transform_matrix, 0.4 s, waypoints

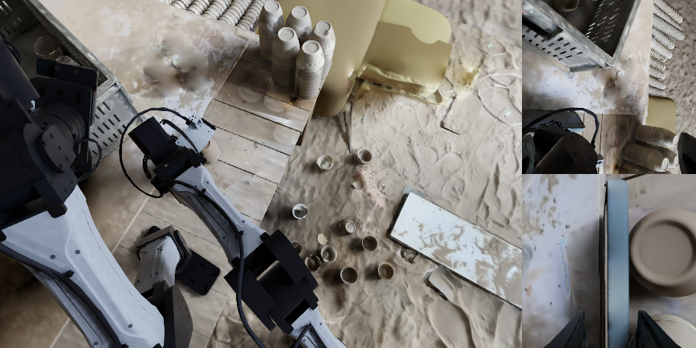R 210 334 62, 38 41 -83, 8 -91 -41, 34. L 116 372 361, 43 56 -71, 76 19 62, 96. Camera 48 13 785, 28 17 -94, 53 -85 0
right matrix: 0.921 0.077 0.382 0.210 -0.094 -0.907 0.410 0.334 0.378 -0.413 -0.828 0.062; gripper: 0.034
left matrix: -0.481 0.762 0.434 0.116 0.809 0.195 0.555 0.372 0.338 0.618 -0.710 0.361; gripper: 0.096

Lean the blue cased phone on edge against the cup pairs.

right matrix: 0.918 0.075 0.389 0.197 -0.101 -0.905 0.413 0.287 0.383 -0.419 -0.824 0.131
